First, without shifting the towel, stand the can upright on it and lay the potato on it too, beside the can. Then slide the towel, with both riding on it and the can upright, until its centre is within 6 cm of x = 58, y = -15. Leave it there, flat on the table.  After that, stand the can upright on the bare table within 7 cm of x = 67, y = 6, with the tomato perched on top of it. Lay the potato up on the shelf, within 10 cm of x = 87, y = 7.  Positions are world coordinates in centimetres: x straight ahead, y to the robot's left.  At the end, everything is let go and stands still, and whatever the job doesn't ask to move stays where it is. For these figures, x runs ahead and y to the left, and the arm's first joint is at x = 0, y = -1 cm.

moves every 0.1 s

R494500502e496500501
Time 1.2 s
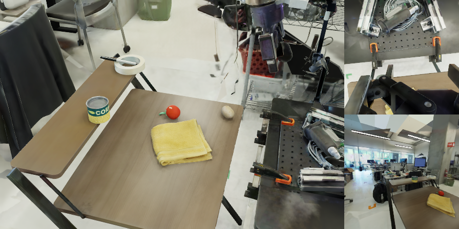C536 R565619463530595487463498407089e648504440

R478500506501499503500e486500504
R453500513503498506500e470501508
R423502520504497510500e450503514
R396506525506496513500e430508519
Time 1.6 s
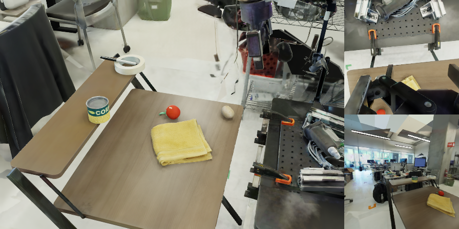C536 R552618466521597490464498407089e642505442

R373512528507494514500e412516523
R402513521505495509500e427515518
R392519521505494510500e419523519
R379525523506494513500e414533520
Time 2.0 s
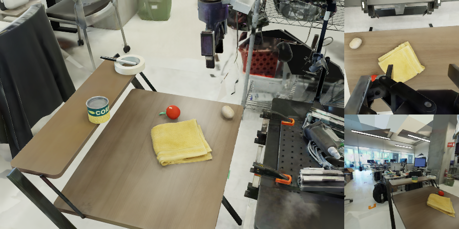C536 R521622472508600495468498405089e623509447

R360529524507493517500e407545520
R393525517505494512500e427538515
R391532514505494512500e426547514
R389536512506493514500e428555512
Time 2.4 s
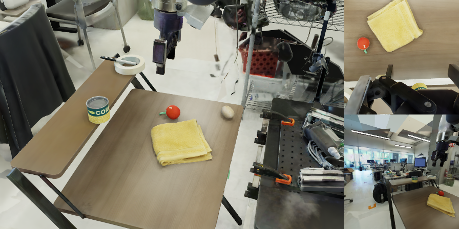C536 R489629476492600501472498404089e602519451

R383537510506493517500e429563511
R389541506506493517500e433567509
R403540504505494515500e442566507
R423534503504494512500e454558505
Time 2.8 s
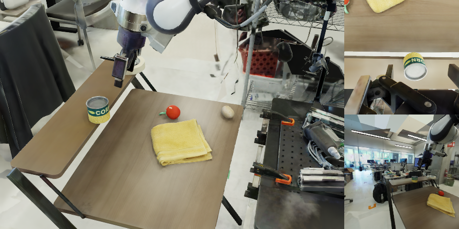C536 R460640477475597504477498403089e586534453

R445523503504495508500e468544504
R465512503503497505500e481529503
R479503503502498503500
R487498502
